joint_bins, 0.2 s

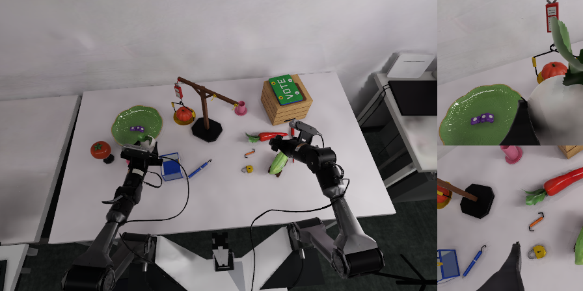R joints 5 57 -55 13 51 24, 269 -233 258, 63 23 -74, -21 -87 -45, 68. L joints -7 56 -25 0 -15 14, 327 249 242, 96 -14 -23, -20 -95 -24, 53. Camera -148 1 1034, 49 -1 -87, -7 -100 -3

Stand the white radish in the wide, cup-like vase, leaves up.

116 114 143 122 123 111 175 141 135 126 130 132 118 33
